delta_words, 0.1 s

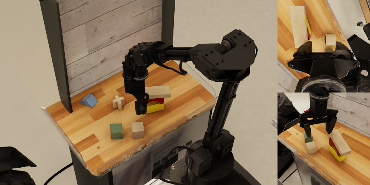R -7 868 733, 1 100 -2, 8 -2 -100, 50. Camera 966, -1 75 66, 100 1 0

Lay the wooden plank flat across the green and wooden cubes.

R right 16 up 14 away 20 tipaway 1 cw 1 open 2
